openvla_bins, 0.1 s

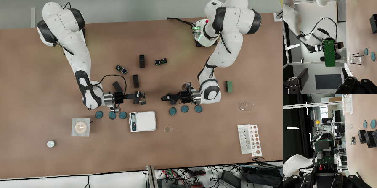R -2 11 1247, 99 -9 5, -4 6 100, 35. L 135 30 1240, -100 6 -2, -1 13 99, 68. Camera 1525, 0 -11 -99

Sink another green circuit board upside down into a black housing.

128 128 128 127 129 127 0 126 128 128 128 128 128 199
